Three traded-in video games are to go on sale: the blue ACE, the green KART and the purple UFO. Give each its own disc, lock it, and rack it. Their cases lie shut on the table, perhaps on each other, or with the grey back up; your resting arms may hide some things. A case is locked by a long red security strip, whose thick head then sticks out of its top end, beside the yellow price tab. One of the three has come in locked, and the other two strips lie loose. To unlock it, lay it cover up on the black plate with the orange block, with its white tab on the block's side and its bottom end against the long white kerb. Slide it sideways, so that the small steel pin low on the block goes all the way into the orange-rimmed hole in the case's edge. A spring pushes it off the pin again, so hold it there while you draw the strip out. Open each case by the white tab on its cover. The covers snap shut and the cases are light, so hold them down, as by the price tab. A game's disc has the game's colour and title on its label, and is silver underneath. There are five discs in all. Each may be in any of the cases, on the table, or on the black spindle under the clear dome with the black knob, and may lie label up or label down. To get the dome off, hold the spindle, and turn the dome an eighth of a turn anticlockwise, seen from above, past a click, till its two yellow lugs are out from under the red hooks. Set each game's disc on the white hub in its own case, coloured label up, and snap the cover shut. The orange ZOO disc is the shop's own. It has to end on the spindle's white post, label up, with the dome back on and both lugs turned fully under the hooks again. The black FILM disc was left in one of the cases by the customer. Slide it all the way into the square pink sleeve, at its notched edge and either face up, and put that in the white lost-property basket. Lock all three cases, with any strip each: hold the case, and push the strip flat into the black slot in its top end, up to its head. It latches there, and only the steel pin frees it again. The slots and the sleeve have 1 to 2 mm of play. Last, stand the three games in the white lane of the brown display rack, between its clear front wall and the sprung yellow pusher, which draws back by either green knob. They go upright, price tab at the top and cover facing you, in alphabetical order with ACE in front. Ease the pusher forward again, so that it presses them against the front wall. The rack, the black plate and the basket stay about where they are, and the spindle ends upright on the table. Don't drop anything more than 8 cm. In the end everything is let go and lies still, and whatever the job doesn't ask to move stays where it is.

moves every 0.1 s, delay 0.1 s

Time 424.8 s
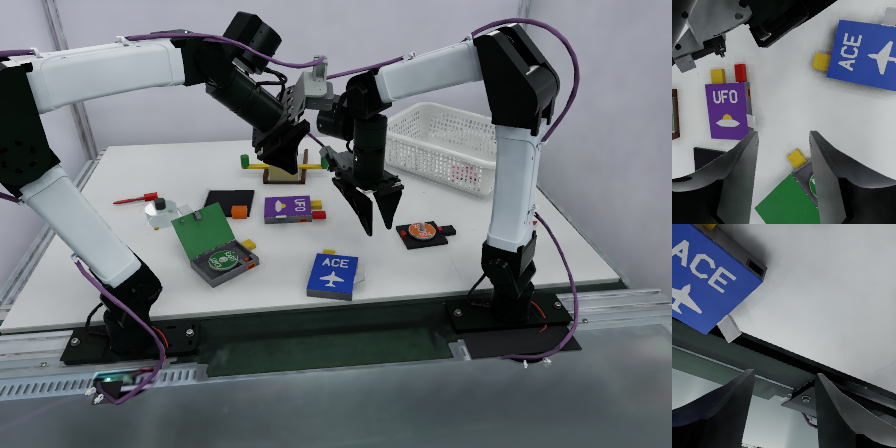C534 R520630436498600492582506557044 L487597442565571528508530405040

R510502489500485499500 L469493517504494508500
R508502490501484499500 L469493516504495509500
R507502489501483499500 L467495517503494509500
R507503488501481499500 L460495522503493511500
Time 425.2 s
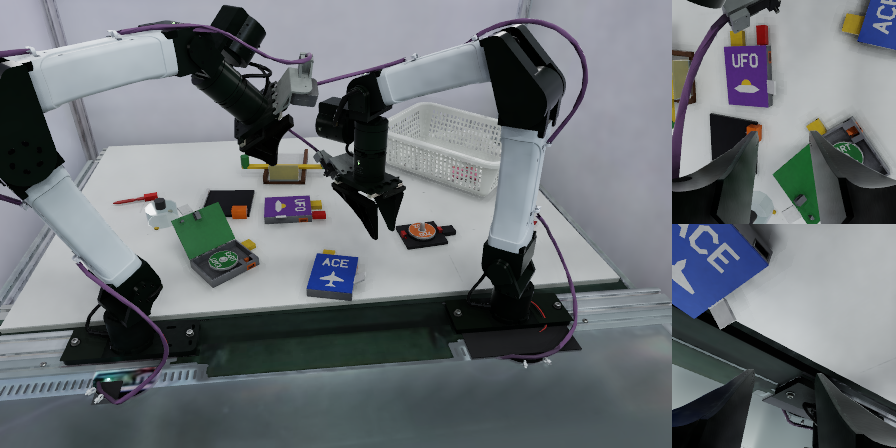C534 R522630434499600493573506568044 L477596449557574535512535407040

R506503490500485499500 L469496517502494509500
R504504491500485500500 L470498516501495510500
R502504491501484500500 L469501518500495511500
R500505489501482500500 L462501523500493512500
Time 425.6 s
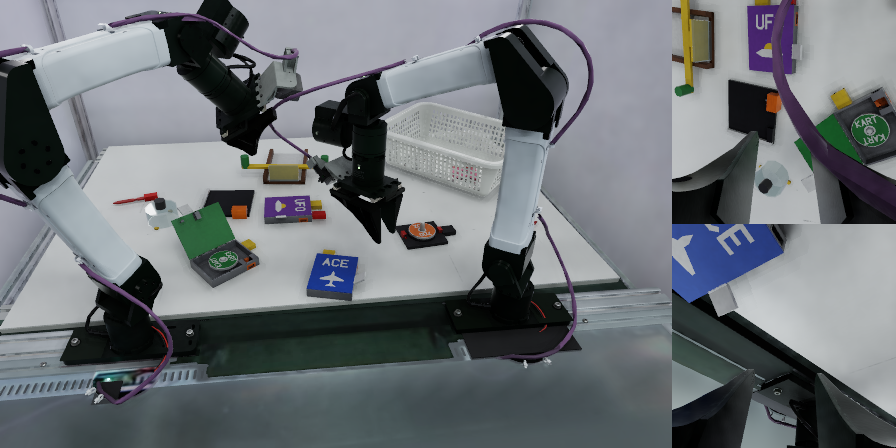C534 R522630431500600494564505577044 L467594455549576542516540410040

R500504491501485500500 L469501518500494510500
R497505493502485501500 L470501517499495510500
R496507492502484501500 L468500517498495511500
R494508490502482501500 L461499523498493512500
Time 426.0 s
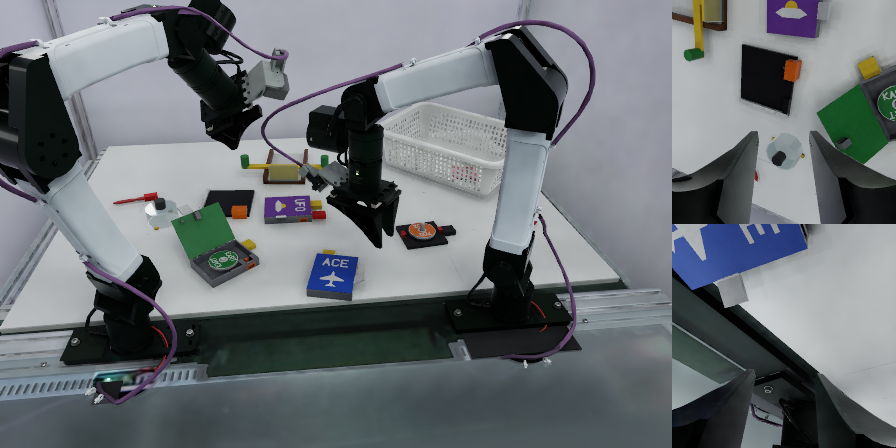C534 R521631428500600495552504585044 L457594462539580546518542411040

R495507492501485501500 L468501517498494510500
R493507493502485501500 L469502515497495510500
R492509493502485501500 L468502516497495510500
R489511491502483501500 L462501521497493511500
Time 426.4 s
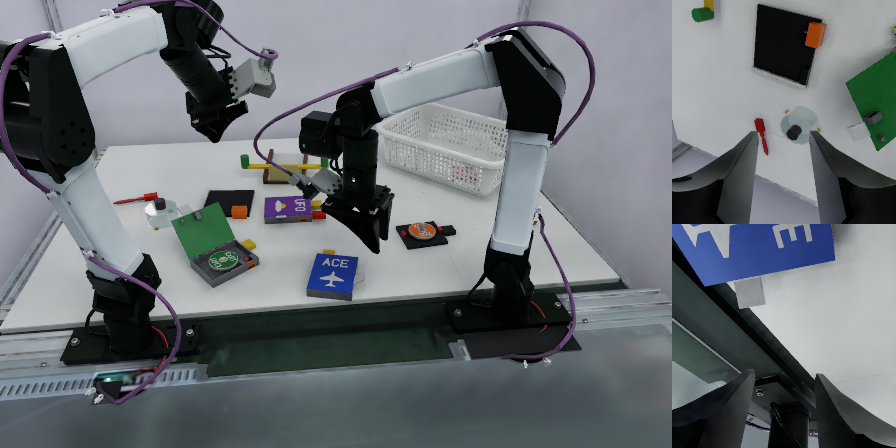C534 R519631426500600497540503591044 L447594469528583548521544413040

R492511492501486500500 L469502516497494509500
R492514494501487499500 L469503515495495510500
R491517494501487499500 L467502516494495510500
R489520492501486499500 L461502520494493511500
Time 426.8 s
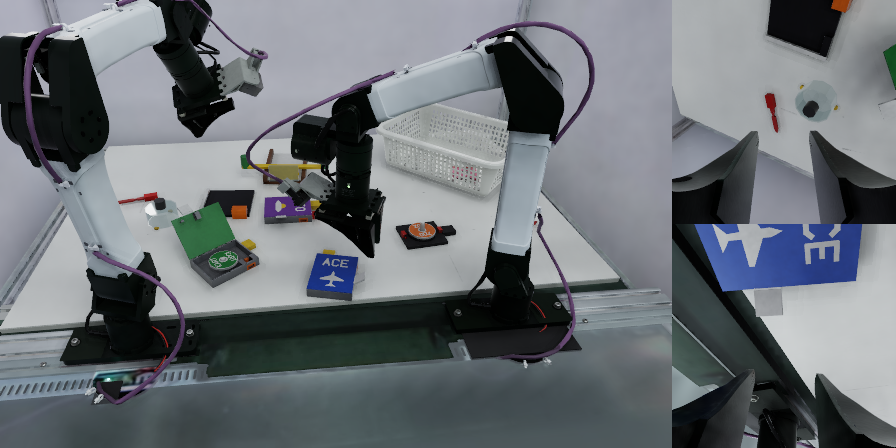C534 R516632423497600499529502596044 L438594475518585549522545413040

R489522491500487499500 L456505521493492511500
R491523493500489499500 L456507519491493511500
R492523495500491498500 L457505519491493510500
R495519497500493498500 L470505511493495508500
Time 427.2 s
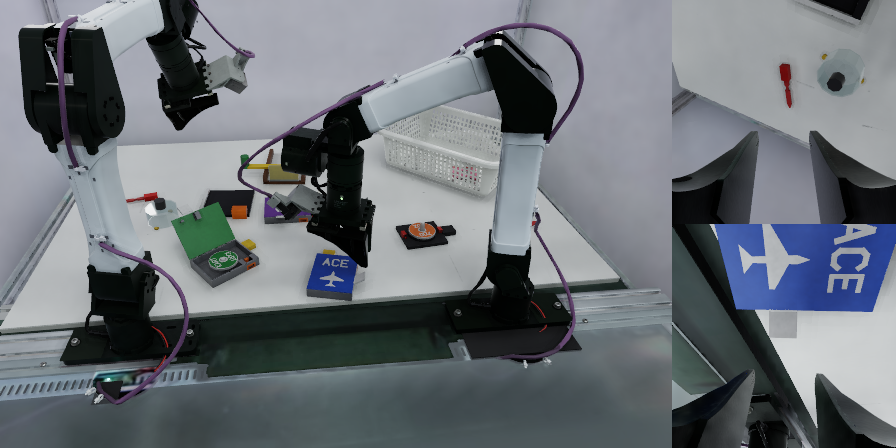C534 R512635421497600500519501598044 L425595484506588546526544414040

R498516497500494498500 L470506510492496507500
R502514497500496497500 L468506510491495507500
R504514497499496497500 L464505516490494507500
R505513497499497497500 L459511517488493507500
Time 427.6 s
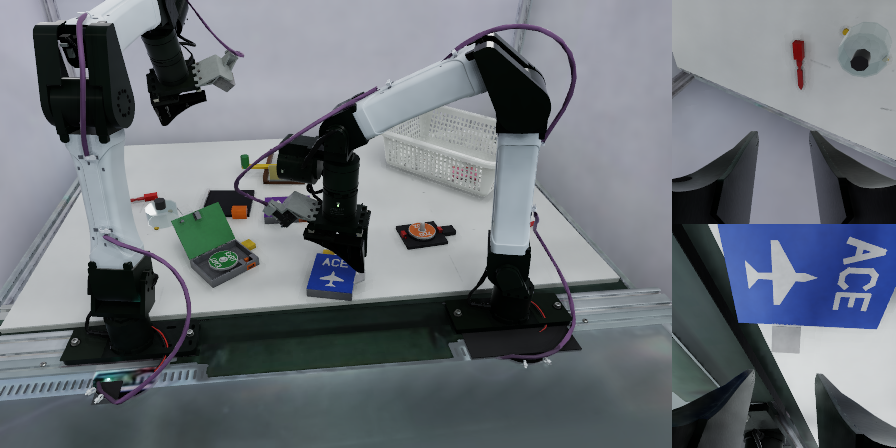C534 R511637420497600500516501599044 L416595490498590543527542413040

R504512498499497497500 L459514514487494507500
R503511498499497497500 L470512507488496506500
R503511498499497497500 L473516508490496505500
R503511498499497497500 L475520510491496504500
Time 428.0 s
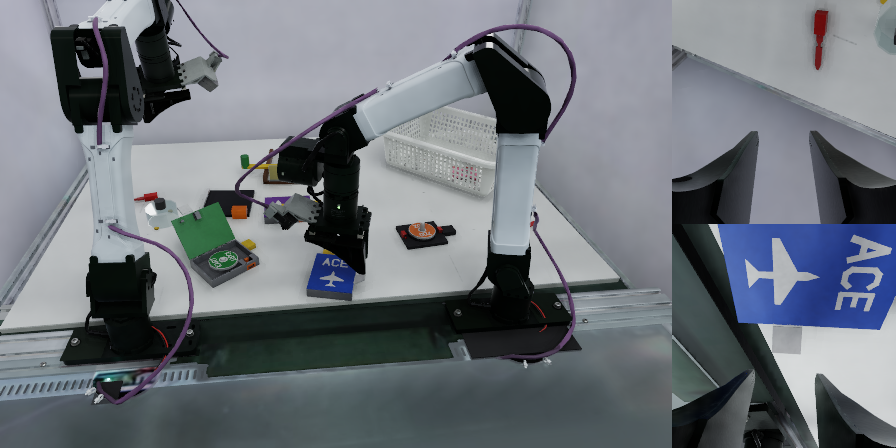C534 R511638420498600500515500599044 L404598498490593536531538413040

R503509498499498497500 L472524516492496503500
R502505499 L477535513490497502500
L483544507489497501500
L491548502489498500500
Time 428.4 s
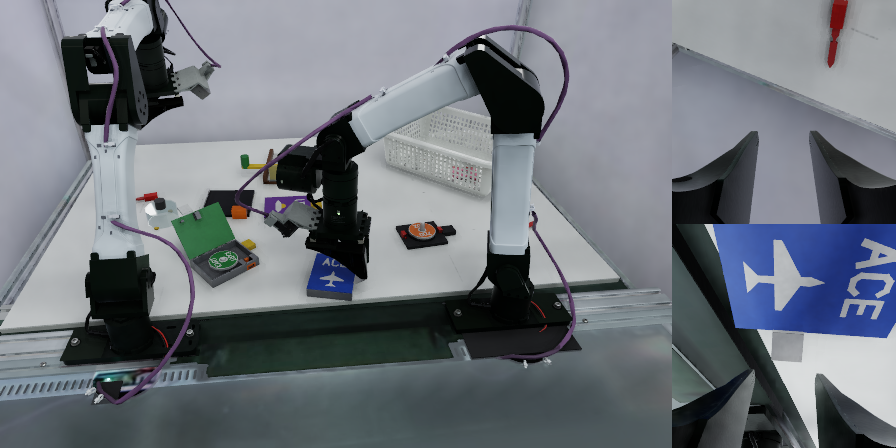C534 R512640420500600499513501599044 L397605504486594531533534412040

L495538501492499499500
L497541500491500499500
L498545498490500498500
L499552496488500498500
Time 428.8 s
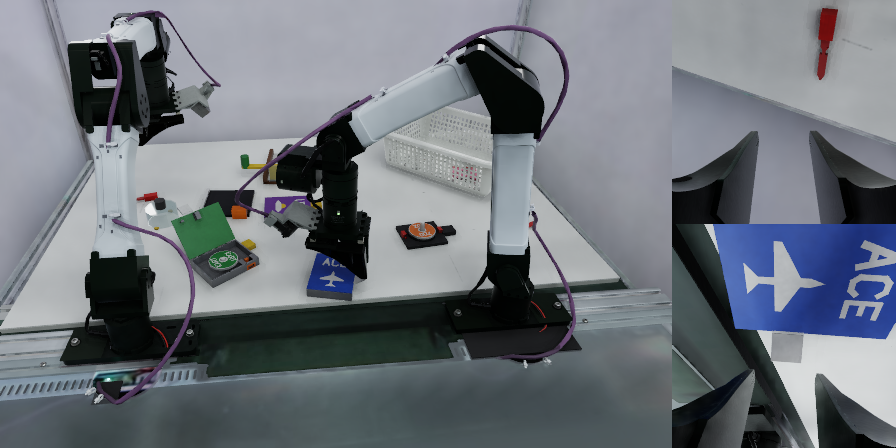C534 R512640420500600499513501599044 L396616505486596524534527410040

L499546494489500498500
L499545494489499498500
L499540494490499498500
L499538494490499498500
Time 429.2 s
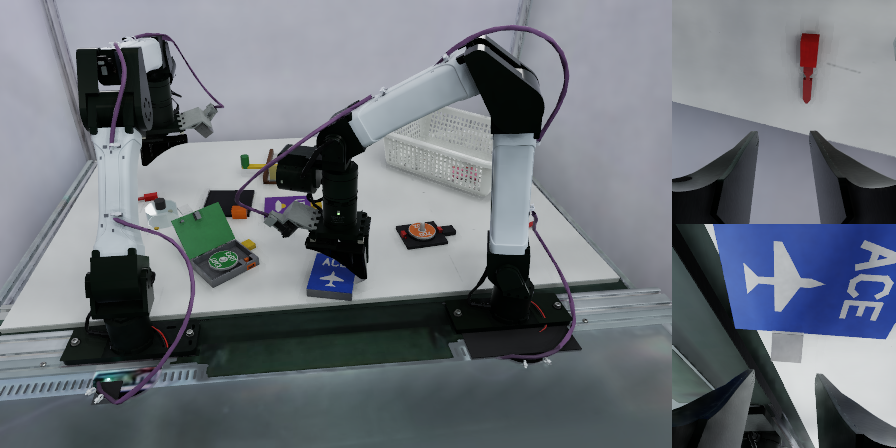C534 R512640420500600499513501599044 L396628504487598515534519408040

L500538492489499497500
L500534490489499497500
L500525491491499498500
L501519492492499498500
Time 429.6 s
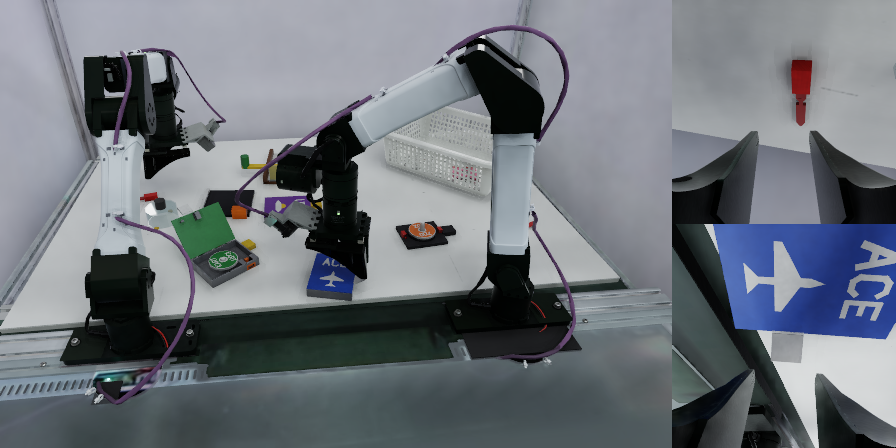C534 R512640420500600499513501599044 L396637504488599509534512407040

L501516492493499497500
L501515493492499497500
L501515492492499497500
L501515492492499497500
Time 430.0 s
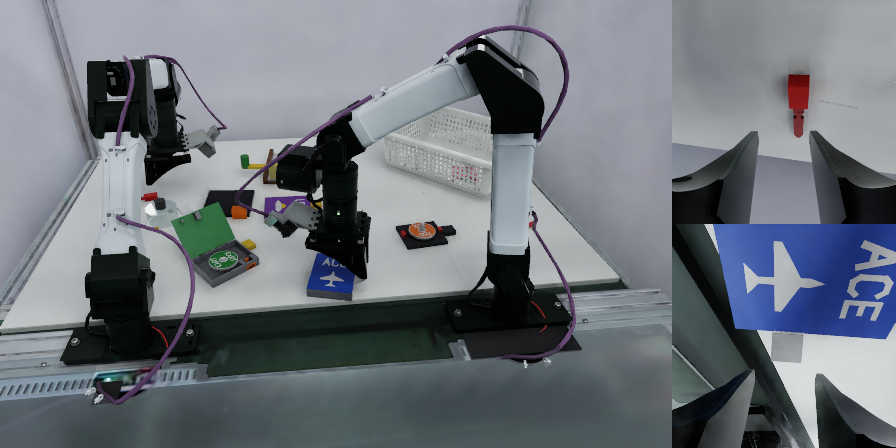C534 R512640420500600499513501599044 L395641504488599506534510407040

L502515489491500497500
L502513489491500497500
L502509489492500497500
L502507489493499497500
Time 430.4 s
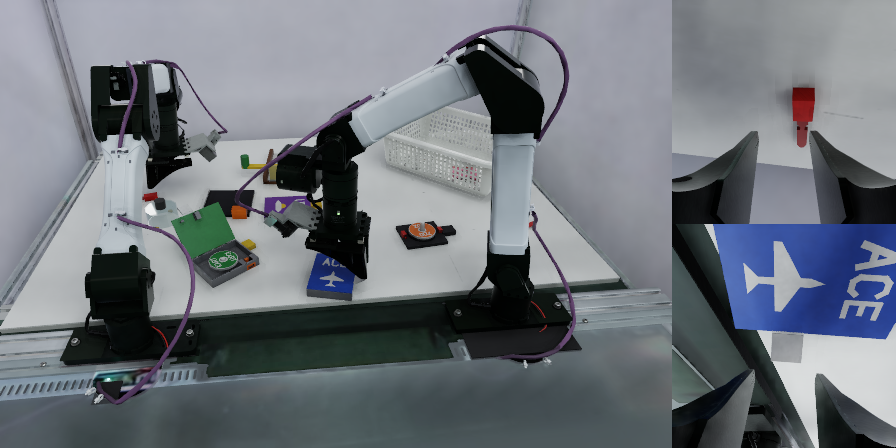C534 R512640420500600499513501599044 L395644505488599504534508406040

L502505488494499497500
L502505489494499497500
L502505489494499497500
L502504490495499498500
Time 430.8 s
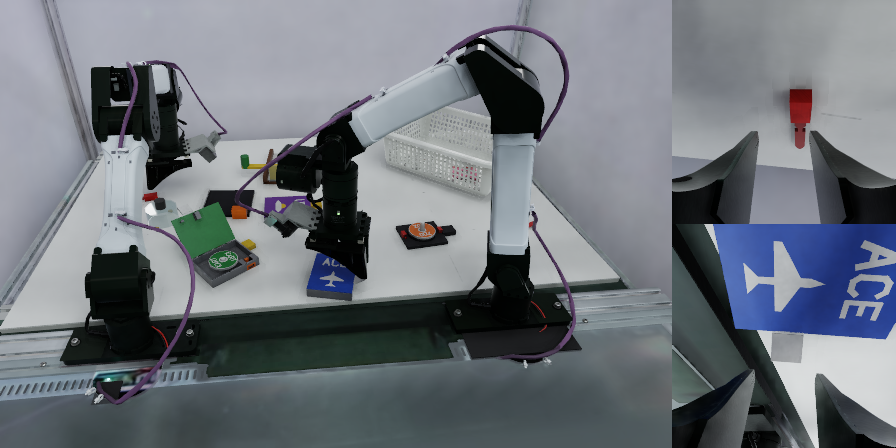C534 R512640420500600499513501599044 L395644504489599502534506406040

L502504493496500498500
L502502495
L501501498
hold
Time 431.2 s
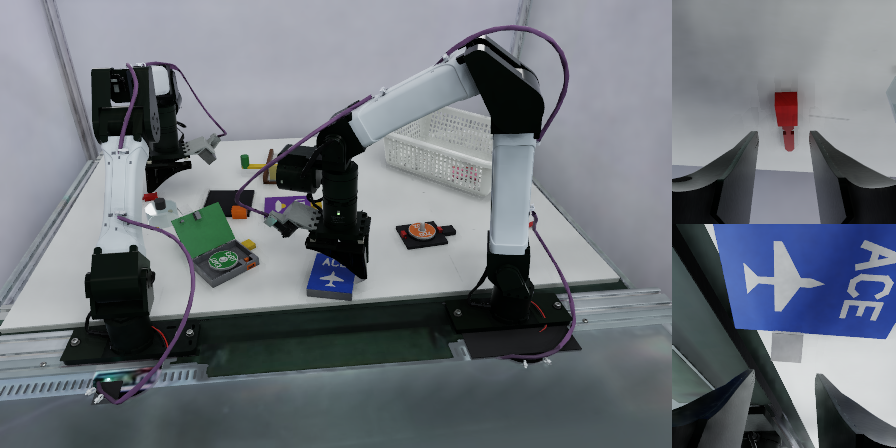C534 R512640420500600499513501599044 L396645502491600498535501406040

hold
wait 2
R498505500 L499505502
R497509500501500501500 L499509502
R496512500 L499512502
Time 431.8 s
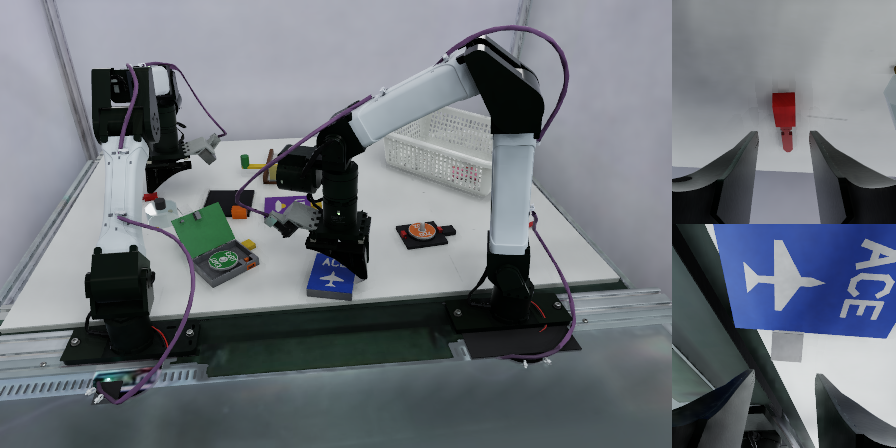C534 R512641420501600499513501599044 L396645502491600498535501406040

R496512500 L499513501
R494512501 L499515500
R494512501 L499515499
R495512500 L500515500
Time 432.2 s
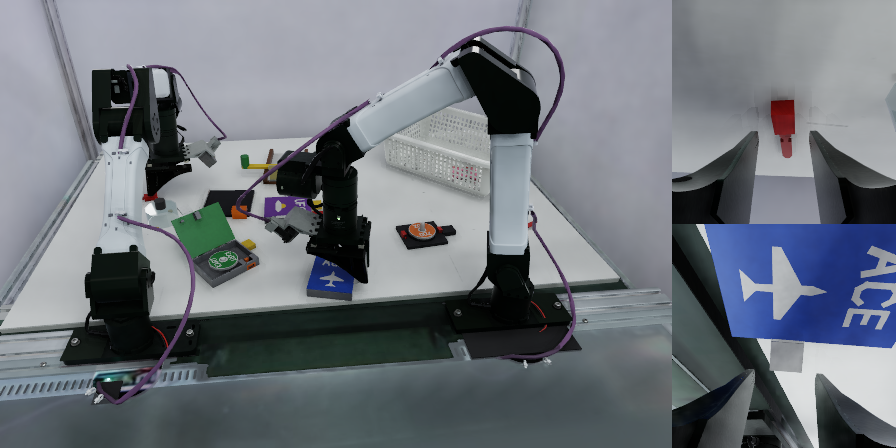C534 R512643420501600499513501599044 L396647501491600497535500406040

R496513500 L500515500500500500500
R495509500 L500511501
R494507501 L500509501
R494504501 L500507500
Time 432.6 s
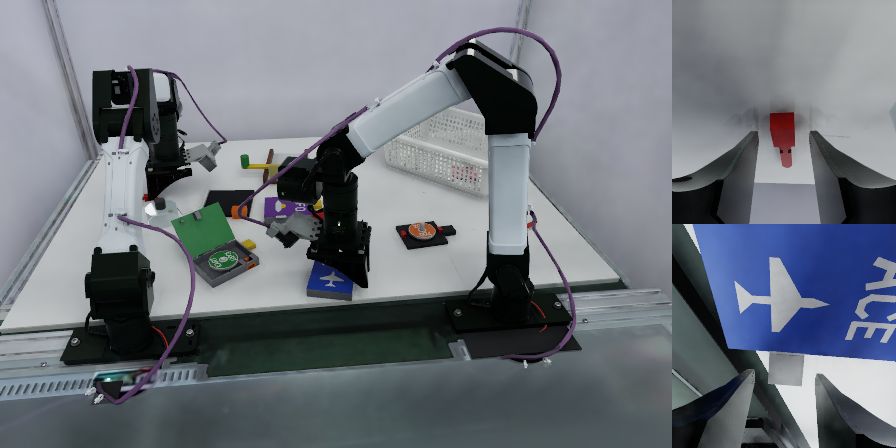C534 R513646419501600499513501599044 L396650501491600497535500406040

R495504501 L500507499
R496504500 L500507499
R496504500 L500507499
R497503500 L500505499
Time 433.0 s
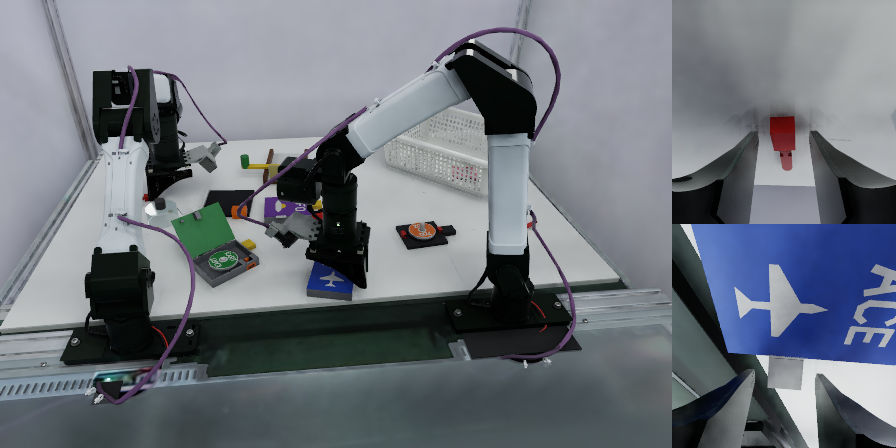C534 R512646420500600499513501599044 L396651501491600497535500406040

R498502500 L500502501
hold
hold
hold
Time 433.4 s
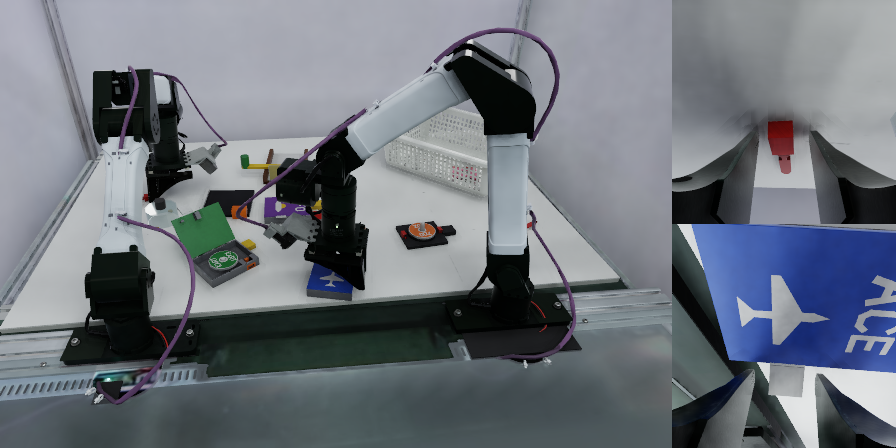C534 R511647419499600499513501599044 L396651501491600497535500406040

hold
R501500501500500500460 L500501500500500501460
R501500500500500500460 L500501500500500501460
R500500500500500500468 L500501499500500500475
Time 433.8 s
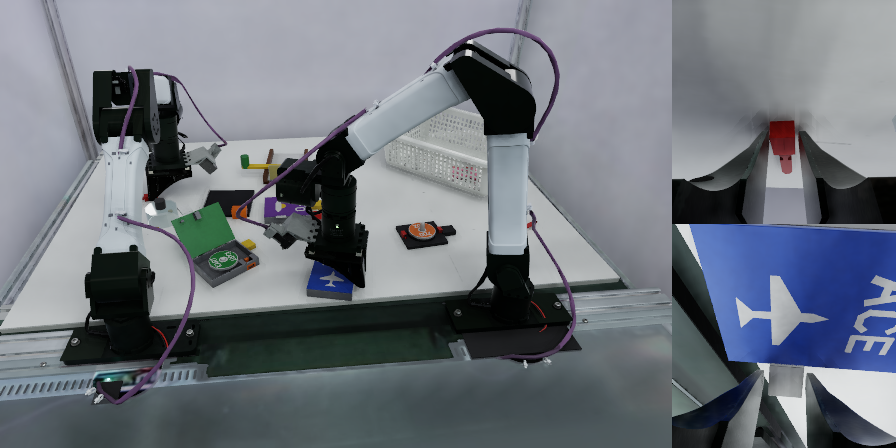C534 R511647420499600500513500599027 L395651501491600497535500406020

R500499500499500500479 L501501500500500500485
R500499500499500500479 L501501500500500500485
R500499500500500500479 L501501500500500500485
L501494497499500500490
L501487494497500500490
R504492499499500498490 L504476500503497501490
R507484499499500497490 L507466507510494502490
R507474502499496497490 L516456503512487501490
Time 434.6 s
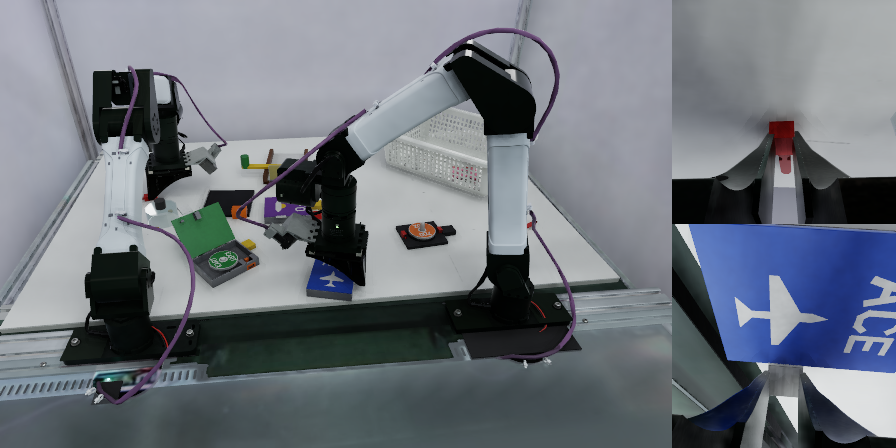C534 R511647420500600500513500599022 L395651501491600497536500407015

R505466506499492498490 L525445498514480500490
R499463512500484502490 L535438497515476499490
R497464517501478505490 L542439497515474497490
R499469520501474505490 L544448495512472495490
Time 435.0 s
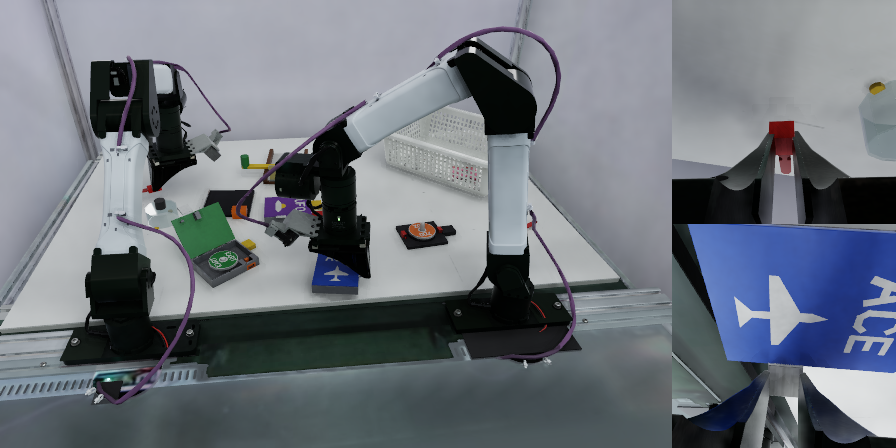C534 R513642420504600499505501600022 L401642500491599504550508414015

R500474521501472504490 L544456491509471494490
R499480522501470504490 L543461489507470493490
R498483522501469504490 L543459489507469492490
R498486523501469504490 L544455491508469492490
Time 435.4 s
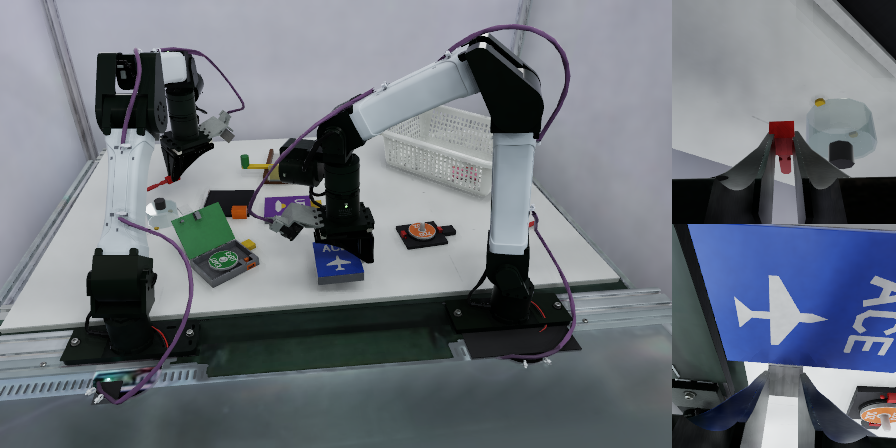C534 R514638425503600499481502598022 L412637498493599507570510429015

R498488523501469505490 L545453491509469492490
R498493522502471505490 L545454491508469492490
R498497520502472505490 L546457490507469491490
R499504517502477504490 L546460490506469491490
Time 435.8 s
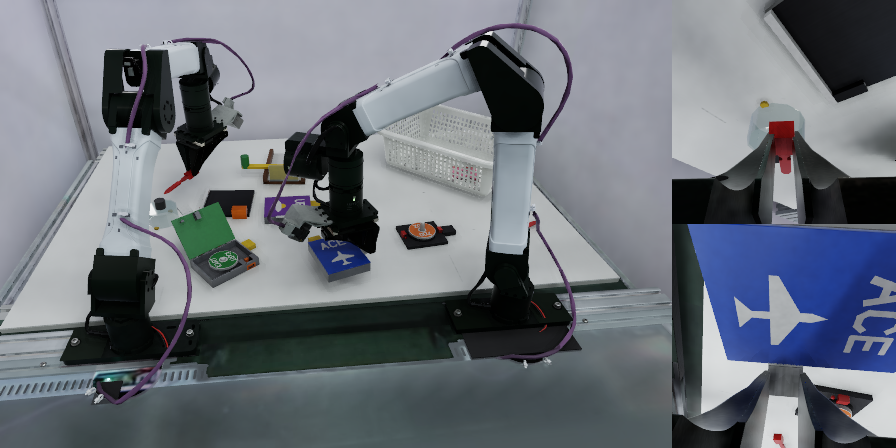C534 R515638431502600499456502590022 L424631496496600509587508451015

R498510515502481504490 L546463488505469491490
R497513512502487505490 L546464487504469491490
R496515509502492504490 L546464487503469490490
R495515507501495504490 L547465488503469490490
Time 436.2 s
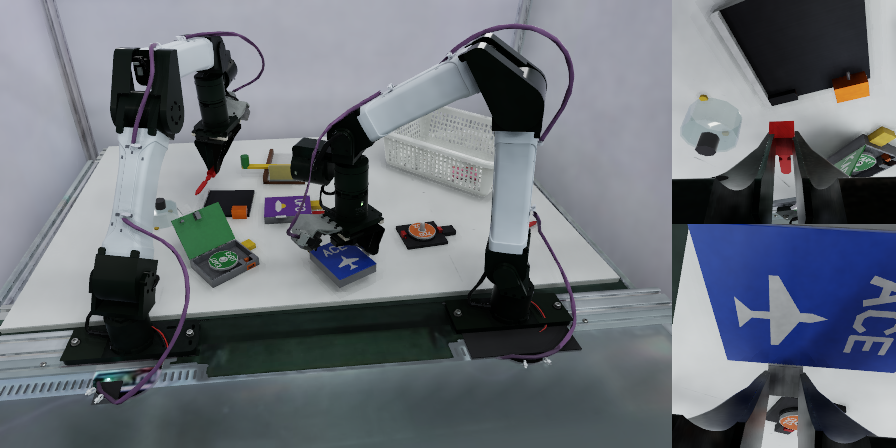C534 R517642434502600499442502582022 L437629493500600509597502476015

R494514506501497504490 L547467488503469491490
R496512505501498502490 L547471487502469491490
R499510503500499501490 L548472486501470492490
R499505502 L548475485500470492490
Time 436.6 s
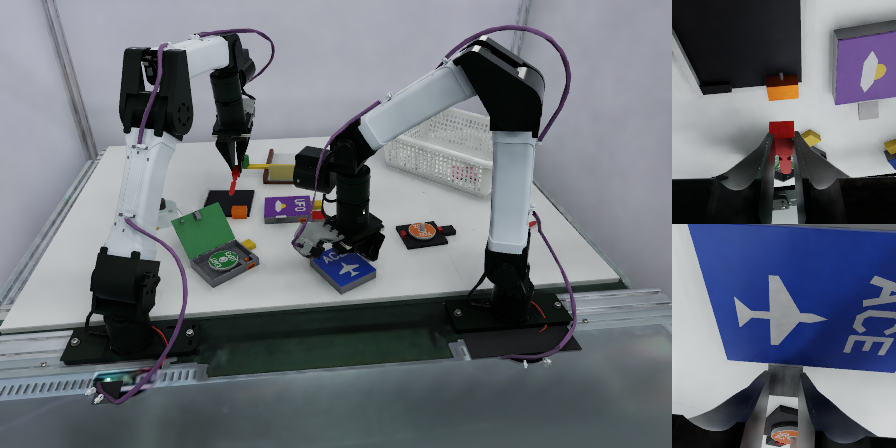C534 R517646434501600500440501580022 L450627490504600507600496503015

R499503502 L547479484499470492490
R500502502 L547485483498470493490
R500502502 L547490482498471494490
R500502502 L535487489500478495490
